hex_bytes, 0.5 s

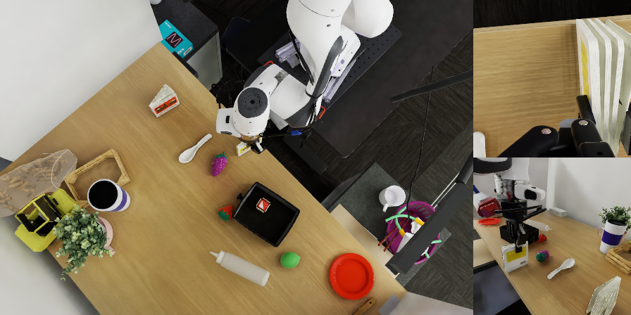R 32 1177 312, -1 100 0, 62 0 -79, 21. Camera 1474, 0 98 22, 100 0 0

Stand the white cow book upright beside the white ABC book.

8047F77E07F57FC7FCFF7
